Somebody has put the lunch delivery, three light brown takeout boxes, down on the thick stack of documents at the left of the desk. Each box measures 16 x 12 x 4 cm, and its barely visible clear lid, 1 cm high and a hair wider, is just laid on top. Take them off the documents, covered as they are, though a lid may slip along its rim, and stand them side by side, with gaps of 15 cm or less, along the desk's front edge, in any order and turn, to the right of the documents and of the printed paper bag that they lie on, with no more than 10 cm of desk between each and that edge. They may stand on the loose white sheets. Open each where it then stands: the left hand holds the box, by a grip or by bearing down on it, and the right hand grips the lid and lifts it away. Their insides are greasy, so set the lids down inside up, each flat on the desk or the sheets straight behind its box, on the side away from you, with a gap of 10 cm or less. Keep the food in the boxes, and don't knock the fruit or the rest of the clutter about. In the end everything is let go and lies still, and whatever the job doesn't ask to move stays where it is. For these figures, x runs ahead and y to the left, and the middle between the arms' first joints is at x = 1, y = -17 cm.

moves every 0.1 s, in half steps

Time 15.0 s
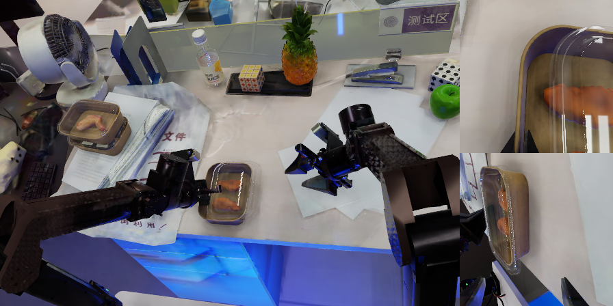C550 R489683374419556518554583487054 L436701385524582552597481485003

R494492493499496504500 L507504496
R494492493499496504500 L507504496
R494492493499498504500 L507504496
R494492493499498506500 L505504497
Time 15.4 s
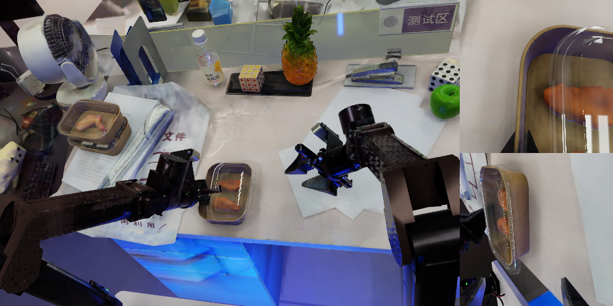C550 R489683374419556518554583487054 L436701385524582553597481485003

R494492493499498506500 L505504497
R494492493499498504500 L507504496
R494492493 L507504496
R496492493 L505504497
R496492493 L505504497
R496492493 L507504496
R487496497 L505504497
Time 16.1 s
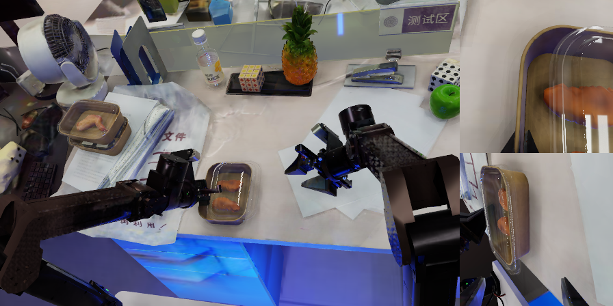C550 R489683374419555518554583487054 L436701385524582553597481485003

R477500498 L504504499
R456514507 L506504499
R442528516 L505504497
R433536520 L505504497
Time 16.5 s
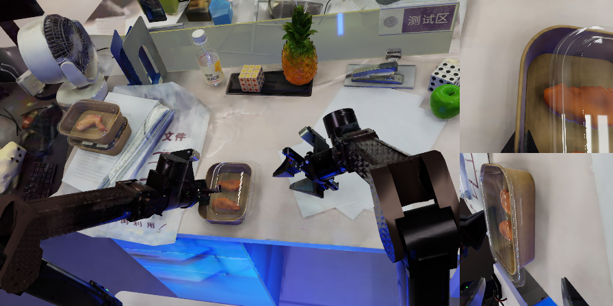C550 R480687375418554517553584488054 L436701385524582553597481485003

R433532522 L505504497
R455518519 L505504497
R459512519 L505504497
R455512517 L505504497
